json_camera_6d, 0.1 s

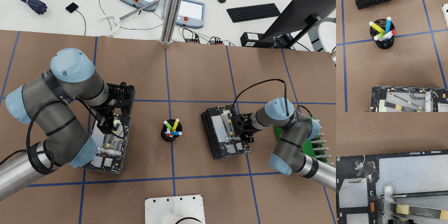R 329 99 966, -16 36 92, -17 -93 34, 24. L -178 20 713, 9 40 91, -12 91 -39, 88. Camera 980, 17 -37 -92
{"right": {"position": [0.329, 0.099, 0.966], "rotation": [-0.971, 0.104, -0.215, -0.173, -0.926, 0.336], "gripper": 0.024}, "left": {"position": [-0.178, 0.020, 0.713], "rotation": [0.989, 0.074, -0.129, -0.119, 0.914, -0.388], "gripper": 0.088}}

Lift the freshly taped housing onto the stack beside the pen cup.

{"right": {"position": [0.369, 0.067, 0.949], "rotation": [-0.938, 0.077, -0.338, -0.195, -0.923, 0.332], "gripper": 0.025}, "left": {"position": [-0.178, 0.020, 0.713], "rotation": [0.989, 0.074, -0.129, -0.119, 0.914, -0.388], "gripper": 0.088}}
